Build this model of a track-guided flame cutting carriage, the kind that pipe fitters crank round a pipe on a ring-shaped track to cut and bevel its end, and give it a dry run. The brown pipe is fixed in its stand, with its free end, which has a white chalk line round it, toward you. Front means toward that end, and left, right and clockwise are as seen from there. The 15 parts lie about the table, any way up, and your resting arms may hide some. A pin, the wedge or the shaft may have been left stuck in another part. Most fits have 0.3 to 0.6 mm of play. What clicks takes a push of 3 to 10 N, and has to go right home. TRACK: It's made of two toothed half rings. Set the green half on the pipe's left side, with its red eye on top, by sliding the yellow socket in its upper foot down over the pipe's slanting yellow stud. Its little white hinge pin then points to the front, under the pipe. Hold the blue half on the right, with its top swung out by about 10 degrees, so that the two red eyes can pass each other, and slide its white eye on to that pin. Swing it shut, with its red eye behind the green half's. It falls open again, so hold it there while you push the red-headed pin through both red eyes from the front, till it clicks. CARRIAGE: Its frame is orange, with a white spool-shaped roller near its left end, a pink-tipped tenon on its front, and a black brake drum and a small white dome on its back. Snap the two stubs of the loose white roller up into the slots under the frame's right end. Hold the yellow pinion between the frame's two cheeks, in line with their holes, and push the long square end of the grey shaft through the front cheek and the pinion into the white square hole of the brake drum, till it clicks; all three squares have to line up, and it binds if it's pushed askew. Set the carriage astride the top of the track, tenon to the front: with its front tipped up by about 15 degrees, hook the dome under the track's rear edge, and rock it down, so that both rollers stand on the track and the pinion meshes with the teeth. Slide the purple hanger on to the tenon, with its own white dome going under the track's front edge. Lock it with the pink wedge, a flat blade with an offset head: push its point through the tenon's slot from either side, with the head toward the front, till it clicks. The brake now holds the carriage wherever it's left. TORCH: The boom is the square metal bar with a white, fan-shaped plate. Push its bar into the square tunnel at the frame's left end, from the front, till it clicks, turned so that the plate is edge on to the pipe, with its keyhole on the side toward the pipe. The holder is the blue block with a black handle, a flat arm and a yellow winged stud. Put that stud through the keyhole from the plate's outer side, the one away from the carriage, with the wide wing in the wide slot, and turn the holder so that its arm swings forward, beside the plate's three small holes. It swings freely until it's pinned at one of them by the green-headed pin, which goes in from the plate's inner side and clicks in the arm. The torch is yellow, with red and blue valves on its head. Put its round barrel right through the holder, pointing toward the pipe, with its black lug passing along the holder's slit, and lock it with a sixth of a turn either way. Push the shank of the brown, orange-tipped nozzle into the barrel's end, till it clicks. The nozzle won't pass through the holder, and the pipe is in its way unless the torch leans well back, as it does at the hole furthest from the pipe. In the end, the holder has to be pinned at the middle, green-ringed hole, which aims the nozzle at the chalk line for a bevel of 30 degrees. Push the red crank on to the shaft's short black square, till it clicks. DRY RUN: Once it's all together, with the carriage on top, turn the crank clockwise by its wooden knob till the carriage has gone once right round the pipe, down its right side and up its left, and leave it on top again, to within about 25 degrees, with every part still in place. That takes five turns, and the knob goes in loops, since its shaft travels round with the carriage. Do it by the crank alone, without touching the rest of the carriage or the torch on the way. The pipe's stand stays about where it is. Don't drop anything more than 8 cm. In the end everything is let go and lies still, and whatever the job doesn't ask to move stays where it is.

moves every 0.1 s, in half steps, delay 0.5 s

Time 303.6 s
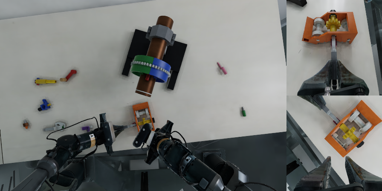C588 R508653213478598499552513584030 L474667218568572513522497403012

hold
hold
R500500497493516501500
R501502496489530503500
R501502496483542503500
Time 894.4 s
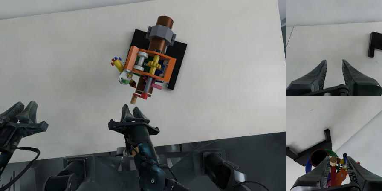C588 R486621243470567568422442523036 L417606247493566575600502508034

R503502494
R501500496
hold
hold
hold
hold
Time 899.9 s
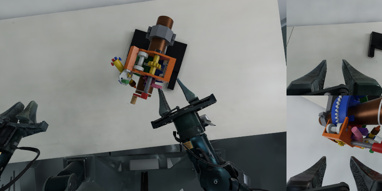C588 R516601259468536588416532456050 L417606247493566575600502508034

R503494497
R503494497
R503494497
R503494497
R503496497
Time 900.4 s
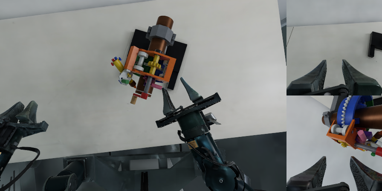C588 R518601259468535588420539455050 L417606247493566575600502508034

hold
hold
hold
hold
hold
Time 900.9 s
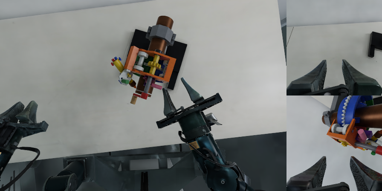C588 R518600259467535588419538455050 L417606247493566575600502508034

hold
hold
hold
hold
hold
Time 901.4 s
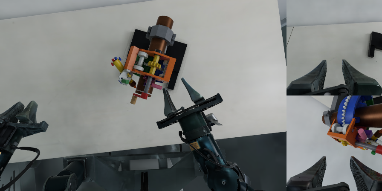C588 R518600259467535588419538455050 L417606247493566575600502508034

hold
hold
hold
hold
hold
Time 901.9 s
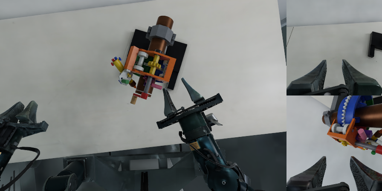C588 R518600259467535588419538455050 L417606247493566575600502508034

done
